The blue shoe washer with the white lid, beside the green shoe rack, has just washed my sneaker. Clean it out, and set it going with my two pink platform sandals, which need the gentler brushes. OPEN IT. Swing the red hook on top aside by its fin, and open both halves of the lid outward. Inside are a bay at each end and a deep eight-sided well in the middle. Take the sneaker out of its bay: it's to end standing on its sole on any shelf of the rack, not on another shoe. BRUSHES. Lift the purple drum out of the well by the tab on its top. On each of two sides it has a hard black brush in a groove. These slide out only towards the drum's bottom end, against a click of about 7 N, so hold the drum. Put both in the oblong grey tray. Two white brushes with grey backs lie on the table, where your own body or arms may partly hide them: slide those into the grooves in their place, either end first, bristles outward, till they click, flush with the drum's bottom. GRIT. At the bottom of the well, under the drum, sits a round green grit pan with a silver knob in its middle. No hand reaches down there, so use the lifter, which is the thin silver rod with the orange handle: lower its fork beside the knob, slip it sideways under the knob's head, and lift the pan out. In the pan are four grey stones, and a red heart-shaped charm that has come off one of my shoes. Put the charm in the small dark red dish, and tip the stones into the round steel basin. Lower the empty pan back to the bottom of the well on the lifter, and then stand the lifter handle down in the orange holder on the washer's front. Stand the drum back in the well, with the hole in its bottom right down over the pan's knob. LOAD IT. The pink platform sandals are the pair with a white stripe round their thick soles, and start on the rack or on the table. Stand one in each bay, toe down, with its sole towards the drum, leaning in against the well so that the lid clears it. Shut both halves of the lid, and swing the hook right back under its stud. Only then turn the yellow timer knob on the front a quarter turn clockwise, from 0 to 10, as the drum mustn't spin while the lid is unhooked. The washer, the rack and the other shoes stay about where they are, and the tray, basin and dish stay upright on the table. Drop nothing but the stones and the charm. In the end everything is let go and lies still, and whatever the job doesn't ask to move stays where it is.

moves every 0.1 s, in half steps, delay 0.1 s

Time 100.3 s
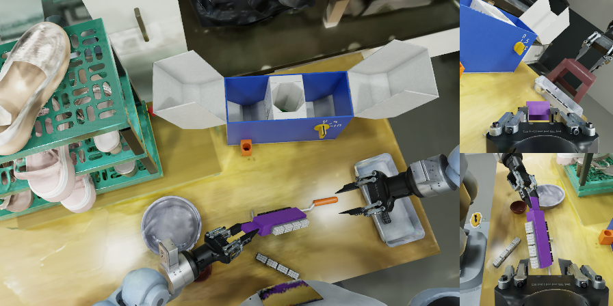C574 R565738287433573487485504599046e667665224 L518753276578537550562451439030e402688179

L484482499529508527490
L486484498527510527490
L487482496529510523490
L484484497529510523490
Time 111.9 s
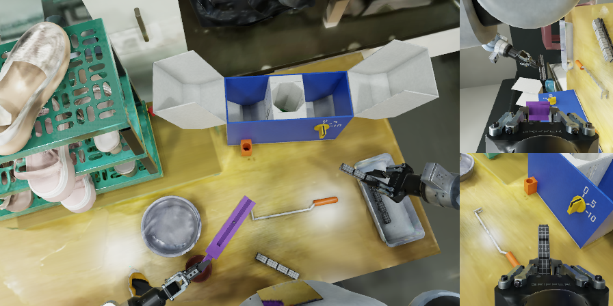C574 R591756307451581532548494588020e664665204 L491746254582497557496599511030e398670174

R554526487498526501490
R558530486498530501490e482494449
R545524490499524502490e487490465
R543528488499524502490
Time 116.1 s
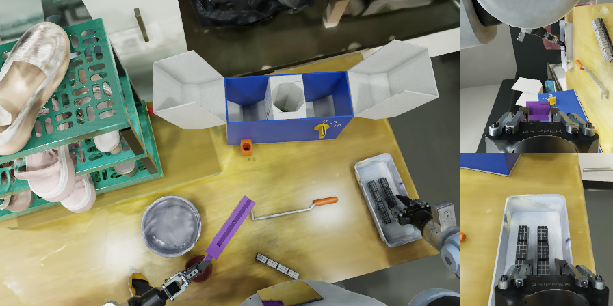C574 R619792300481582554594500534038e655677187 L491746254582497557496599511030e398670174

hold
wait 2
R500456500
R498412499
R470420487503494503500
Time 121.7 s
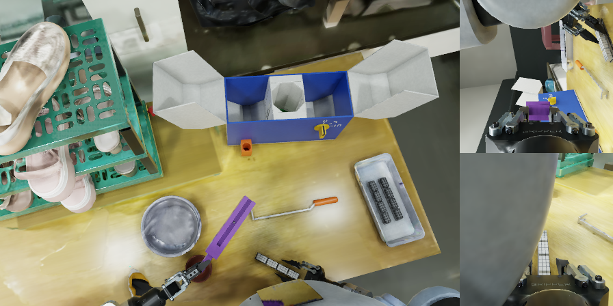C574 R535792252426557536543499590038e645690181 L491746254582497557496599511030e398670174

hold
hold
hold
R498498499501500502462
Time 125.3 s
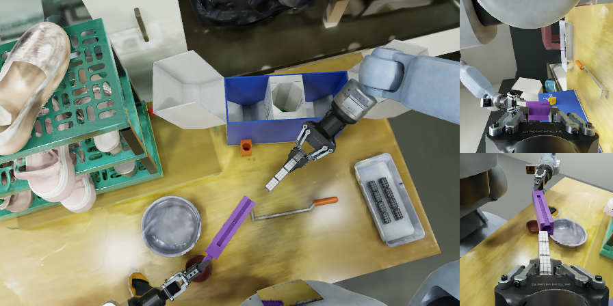C574 R533734307445563445423487563018e628632297 L491746254582497557496599511030e398670174

R470504504499488504490
R477502493499492502490e493528510
R478502489e505532506
R480500490499496502490
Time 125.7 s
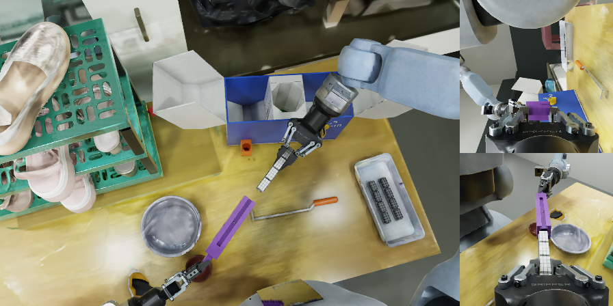C574 R528735308448562442420486558018e623637302 L491746254582497557496599511030e398670174

R484500489
R486500490499496502490
R488500492e506526502
R488502492499496502490e506530502
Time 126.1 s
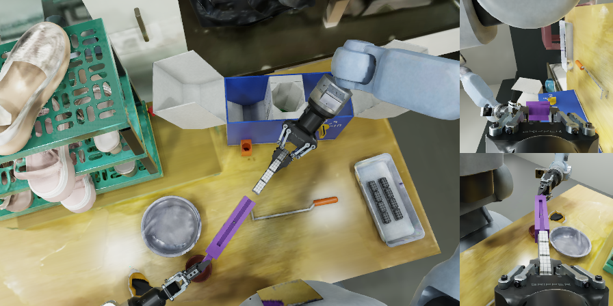C574 R526735306449562441418486555018e623639302 L491746254582497557496599511030e398670174

R486500490
R491502495
R494500498
hold
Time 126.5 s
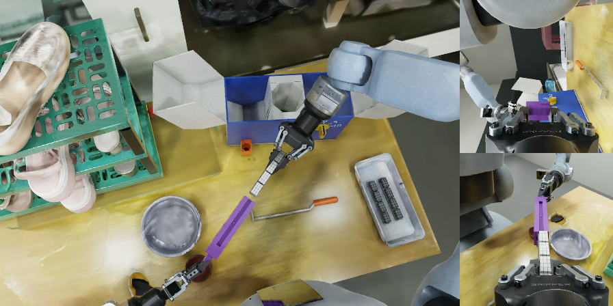C574 R525735305449561440418485555018e624642302 L491746254582497557496599511030e398670174

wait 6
R502498494499500504490
R503496488498500506490
R499498483
R491500481e514520494
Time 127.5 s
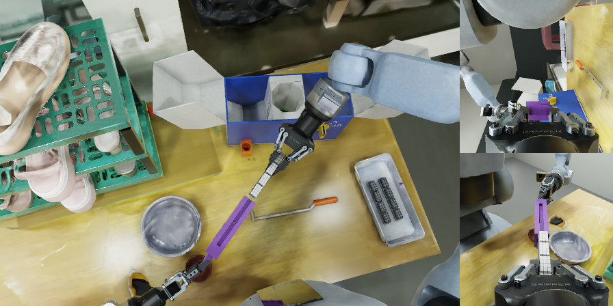C574 R524735303447560439418484555018e625643302 L491746254582497557496599511030e398670174

R488502478e514524494
R486500477
R474500461
R464502446
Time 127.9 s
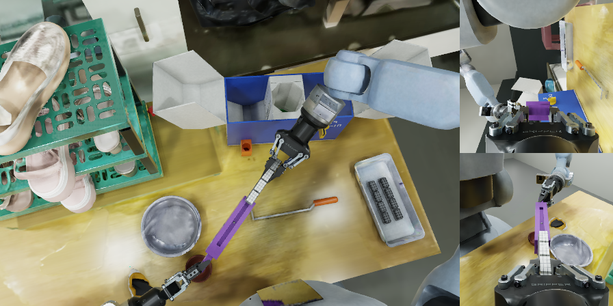C574 R521735299447560440418484555018e627646301 L491746254582497557496599511030e398670174

R476500460
R477500458e502510501
R467502451500500500485e499512502
R475500457498498501485
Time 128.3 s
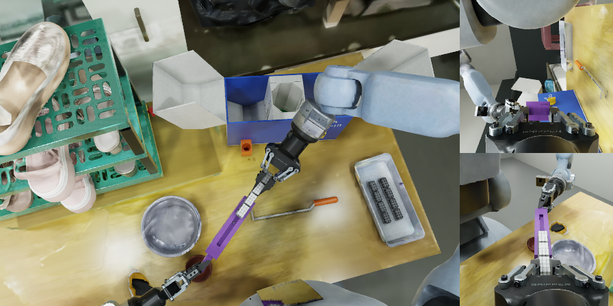C574 R514736290447560440418484556016e626646302 L491746254582497557496599511030e398670174

R478500462499498502485
R473500459
R474500455
R485500473
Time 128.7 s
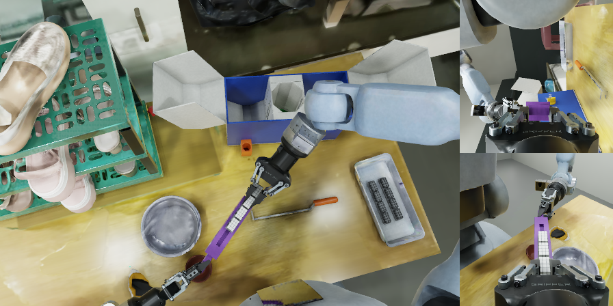C574 R509736283447560440418483555016e625647303 L491746254582497557496599511030e398670174

R488500478
R488500476
R488500476
R489500480
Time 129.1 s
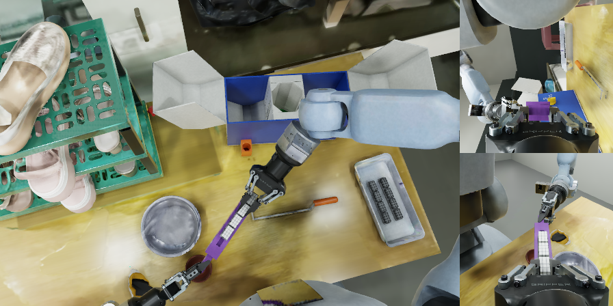C574 R507736279447559440418483555016e624647303 L491746254582497557496599511030e398670174

R491500483
R494500486
R494500486
R494500486
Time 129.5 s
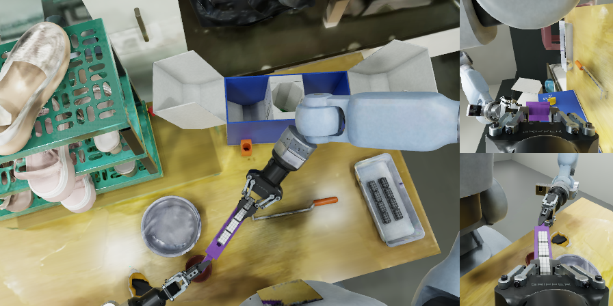C574 R505736277447559440418483555016e623647304 L491746254582497557496599511030e398670174

R494500486
R497500489
R500500494
R500500494
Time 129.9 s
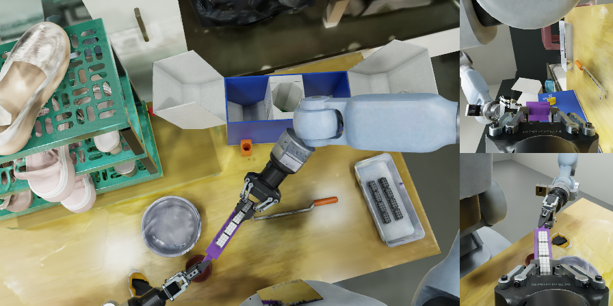C574 R504737276447560440418483555016e622647304 L491746254582497557496599511030e398670174

R500500494
R500500494
R500500494
R500500494
R500500494
R500500494
R500500494
R500500494
R500500494
R500500494
R500500494
R500500494498498499529
R500500494498498499529
R501500498500500500524
R501498502500500500508
R503498503
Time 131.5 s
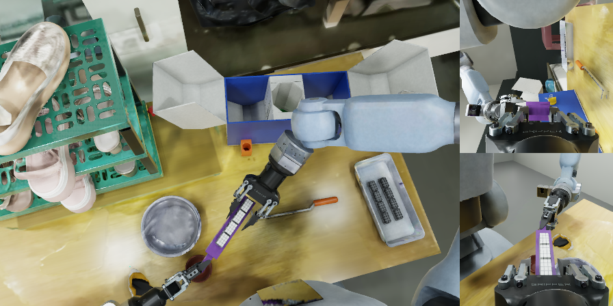C574 R504737274448559439418484555044e622648304 L491746254582497557496599511030e398670174

R503500505
R500500506
R500500506
R513476519
R528452531
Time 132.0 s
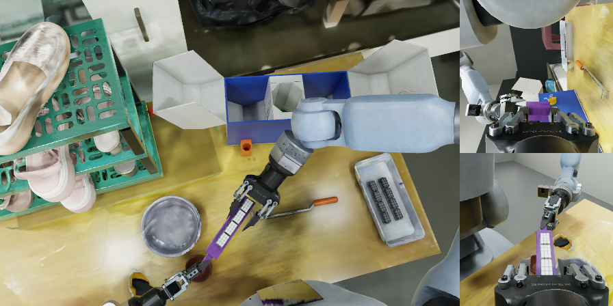C574 R506735274449559438417485554044e623647304 L491746254582497557496599511030e398670174

R531440545
R519462528
R519466533
R532458541
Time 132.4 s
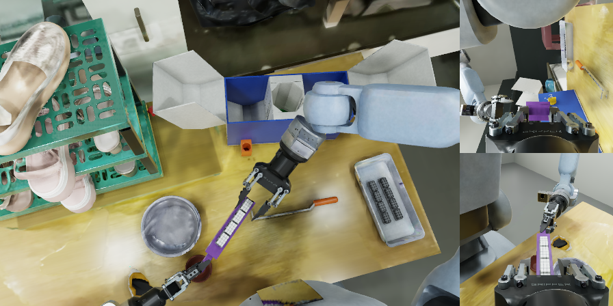C574 R511727279449559437417485554044e628643300 L491746254582497557496599511030e398670174

R536450554
R522470538
R513482527501504490500 L497492512484496504490
R515486519499504477500 L494486521470492510490
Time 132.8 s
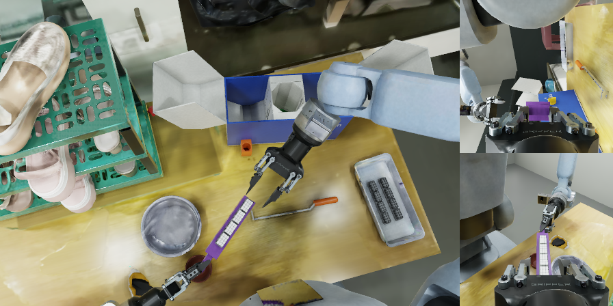C574 R516720285450560438417488555044e630639298 L490746255581501559495600506030e397666175

R511490520498506470500 L500476521466494511490
R506498514498506466500 L506470523466494509490
R505500510498506464500 L503470524466496509490
R503500509498506464500 L503470526467498507490
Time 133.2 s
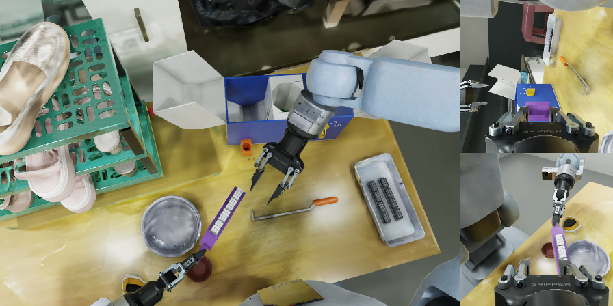C574 R518720287464570438419509558044e623633301 L488743260576524561488597478030e395649181

R505508506498508464500 L498470529467498507490
R505518504500510465500 L498472529467498507490
R509532498501514467500 L498472527467498507490
R510540495503516468500 L498474527467498507490
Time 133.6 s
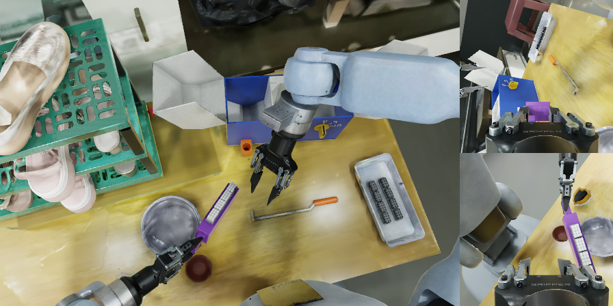C574 R518724287478577440429530564044e614628304 L486739266572543554485586452030e396633186

R518554489506518473500 L501476525469500507490
R521560485509520476500 L501478525471500506490e509462517
R519542487505514483500e490490499 L503482518482502505490e506476516
R522542490505510489500e496490499 L505490510484502506490
